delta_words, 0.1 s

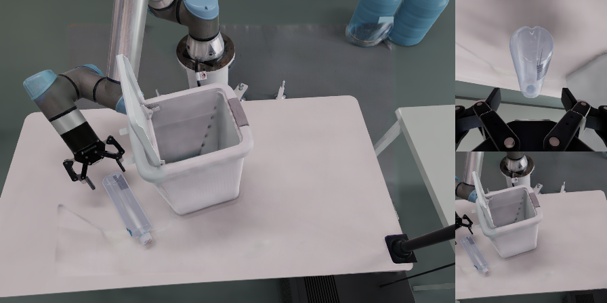R -339 762 312, 41 71 -57, 81 0 58, 88. Camera 858, 0 89 47, 100 1 0

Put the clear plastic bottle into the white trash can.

R down 17 tipaway 0
